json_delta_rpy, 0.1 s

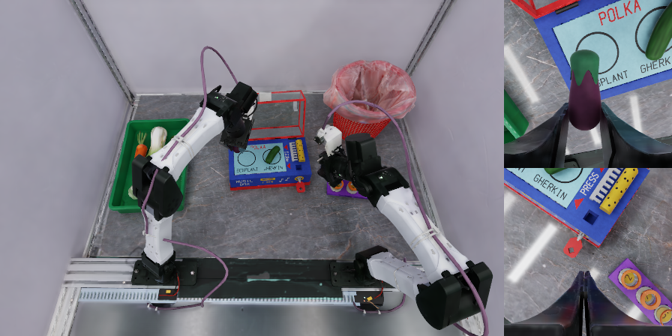R 262 -170 187, 59 49 -64, 63 -78 -1, 0. L 353 80 177, 33 -10 -94, -28 -96 0, 29. Camera -159 7 949, 49 3 -87, 1 -100 -3

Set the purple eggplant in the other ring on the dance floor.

{"left": {"position": {"x": 1.2, "y": -1.6, "z": -6.7}, "rotation": {"roll": 0.0, "pitch": -0.1, "yaw": -0.2}, "grip": 0.19}}
